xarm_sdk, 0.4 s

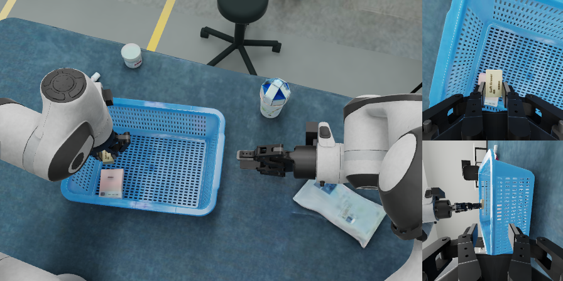R 397 -62 115, -13 97 -19, 3 -19 -98, 44. L 332 248 122, 5 4 -100, 40 -92 -1, 24. Camera 18 -76 1033, 40 10 -91, 24 -97 0
right.set_servo_cartesian([396.9, -62.3, 115.2, -101.0, 0.0, 7.4])
right.set_gripper_position(439)
left.set_servo_cartesian([331.8, 247.8, 121.8, -179.4, -3.7, 23.6])
left.set_gripper_position(237)

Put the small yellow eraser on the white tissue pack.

right.set_servo_cartesian([397.1, -62.3, 115.2, -101.1, 0.0, 7.4])
right.set_gripper_position(440)
left.set_servo_cartesian([295.5, 245.9, 114.7, -180.2, 2.0, 15.3])
left.set_gripper_position(0)
